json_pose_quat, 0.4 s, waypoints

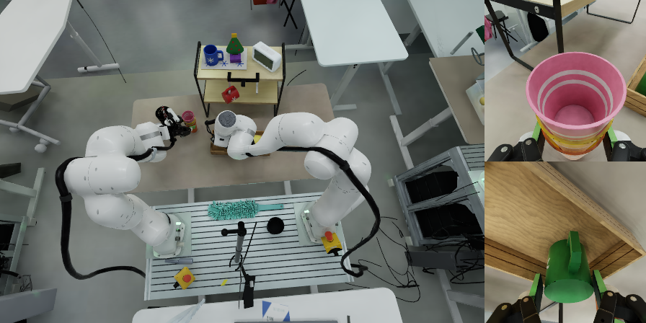R 432 81 57, 25 17 -95, -56 83 0, 68. L 521 239 73, 48 -76 -44, -85 -53 0, 61. Camera -149 -4 1176, 35 -2 -93, -9 -100 -2
{"right": {"position": [0.432, 0.081, 0.057], "rotation": [0.149, -0.292, 0.944, 0.046], "gripper": 0.068}, "left": {"position": [0.521, 0.239, 0.073], "rotation": [0.258, 0.741, -0.411, 0.464], "gripper": 0.061}}

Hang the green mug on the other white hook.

{"right": {"position": [0.433, 0.081, 0.057], "gripper": 0.021}, "left": {"rotation": [0.258, 0.741, -0.411, 0.465], "gripper": 0.021}}
